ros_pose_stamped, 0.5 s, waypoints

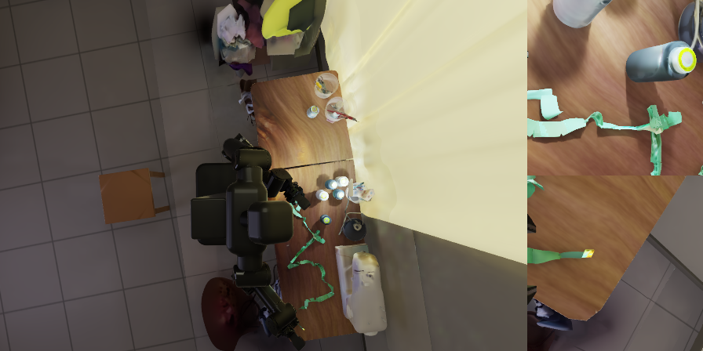R 205 -600 105, 32 -34 -88, -72 -69 1, 42. L 236 52 107, 34 -37 -86, -74 -68 0, 43. Camera 54 132 1994, 0 2 -100, 100 0 0
right_pose: {position: {x: 0.2045, y: -0.6000, z: 0.1052}, orientation: {x: 0.893, y: -0.379, z: 0.222, w: 0.098}}
right_gripper: {position: 0.0425}
left_pose: {position: {x: 0.2359, y: 0.0518, z: 0.1068}, orientation: {x: 0.884, y: -0.389, z: 0.239, w: 0.103}}
left_gripper: {position: 0.0434}

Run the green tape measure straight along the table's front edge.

right_pose: {position: {x: 0.2193, y: -0.6088, z: 0.0260}, orientation: {x: 0.892, y: -0.381, z: 0.222, w: 0.094}}
right_gripper: {position: 0.0418}
left_pose: {position: {x: 0.2435, y: 0.0384, z: 0.0291}, orientation: {x: 0.884, y: -0.389, z: 0.238, w: 0.103}}
left_gripper: {position: 0.0422}
